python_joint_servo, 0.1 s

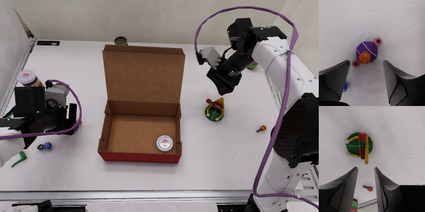R joints 7 115 107 -71 -13 -53, 406 -247 134, 16 24 -96, 87 -49 2, 30. L joints 1 74 39 -18 6 8, 300 302 59, 59 -8 -80, -14 -99 0, 62. Camera -1 5 702, 51 -4 -86, -2 -100 4
right.servo_j([0.116, 2.008, 1.875, -1.241, -0.228, -0.921])
right.gripper.move(0.030)
left.servo_j([0.023, 1.294, 0.676, -0.313, 0.104, 0.133])
left.gripper.move(0.062)

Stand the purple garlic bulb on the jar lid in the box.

left.servo_j([0.017, 1.346, 0.657, -0.239, 0.096, 0.132])
